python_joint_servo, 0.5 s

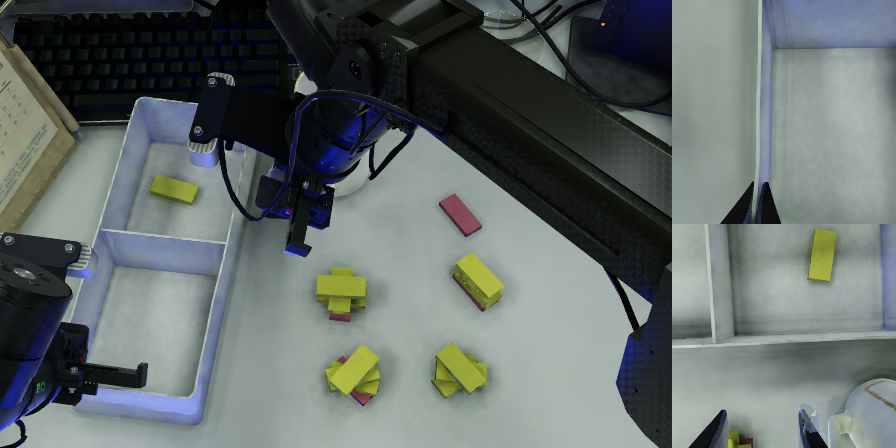R joints 35 122 110 -57 -14 -43, 382 17 112, 10 39 -91, 99 -16 4, 34. L joints -32 66 33 -21 -16 -19, 260 189 60, 56 -8 -83, -14 -99 0, 2. Camera -5 -5 711, 51 -4 -86, -1 -100 4
right.servo_j([0.616, 2.131, 1.925, -0.996, -0.251, -0.758])
right.gripper.move(0.034)
left.servo_j([-0.564, 1.159, 0.571, -0.371, -0.273, -0.339])
left.gripper.move(0.002)

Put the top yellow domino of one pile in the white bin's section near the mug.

right.servo_j([0.543, 1.965, 1.648, -0.981, -0.295, -0.907])
right.gripper.move(0.035)
left.gripper.move(0.000)
